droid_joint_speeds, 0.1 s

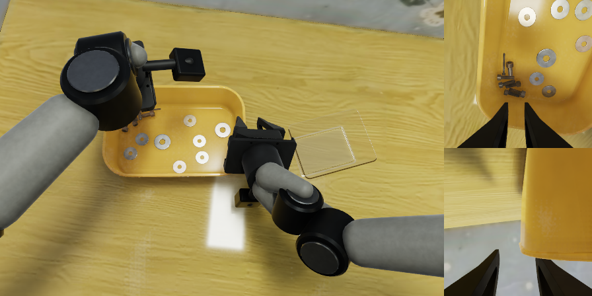R joints -67 22 -112 -93 -76 39 -48, 479 -23 78, 83 5 -56, 2 99 13, 34. L joints -43 36 -48 -97 -27 50 -79, 513 158 106, 4 -4 -100, -99 -16 -3, 15. Camera 269 68 656, 28 -7 -96, -5 -100 6

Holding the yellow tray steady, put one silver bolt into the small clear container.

[0.04, -0.03, 0.01, 0.05, -0.01, 0.00, 0.01, 0.61, 0.04, -0.07, 0.03, 0.08, 0.02, 0.07, 0.08, 0.82]
